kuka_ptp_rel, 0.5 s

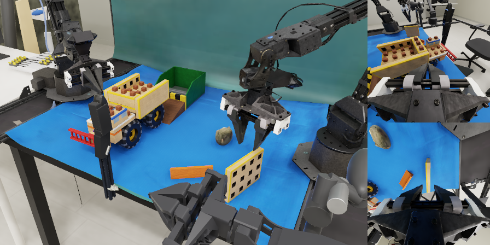R joints 45 -16 36 1 68 151, -182 -286 142, -2 1 -100, -29 -96 -1, 32. L joints -28 -28 77 -6 -29 5, -131 202 142, -40 -85 -35, -91 42 0, 0. Camera -777 -448 546, 75 42 -51, 49 -87 0

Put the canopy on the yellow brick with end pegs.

R: PTP_REL {A1 0.23, A2 -0.16, A3 0.22, A4 -0.19, A5 -0.23, A6 0.46}
R: GRIP(32.0)
